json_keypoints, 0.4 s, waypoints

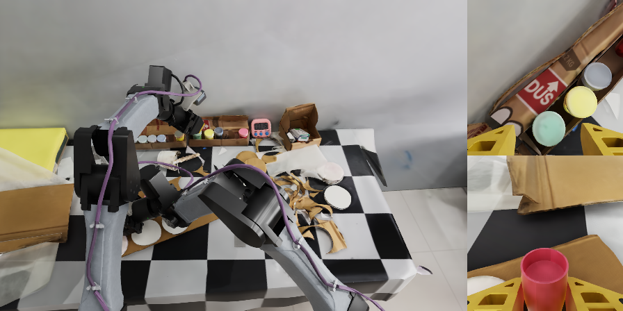R 285 295 34, -7 93 -35, 100 6 -3, 23. L 580 76 94, 45 -48 -75, -72 -70 1, 41. Camera -110 2 723, 66 -5 -75, -7 -100 0
{"right": {"points": [293.0, 183.1, 75.6, 263.6, 294.0, 34.4, 306.2, 296.5, 32.9]}, "left": {"points": [525.4, 133.4, 184.3, 557.7, 54.6, 94.4, 601.7, 97.4, 93.6]}}

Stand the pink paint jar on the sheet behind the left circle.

{"right": {"points": [297.3, 188.8, 75.2, 280.4, 300.7, 32.9, 307.9, 301.3, 32.5]}, "left": {"points": [524.9, 134.1, 182.3, 557.4, 55.4, 92.3, 601.3, 98.4, 91.6]}}
